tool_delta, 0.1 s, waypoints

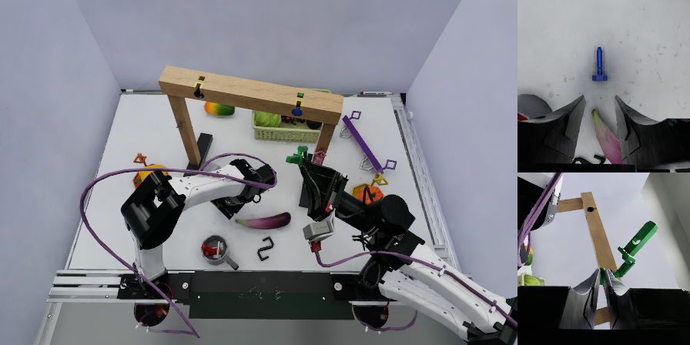R 104 574 353, -87 -26 42, 25 -97 -8, 9. L -86 893 404, -44 84 31, 59 0 81, 40. Camera 944, 1 86 51, 100 -1 0

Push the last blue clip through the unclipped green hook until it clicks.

R500500500502500500491 L501502512500501499501
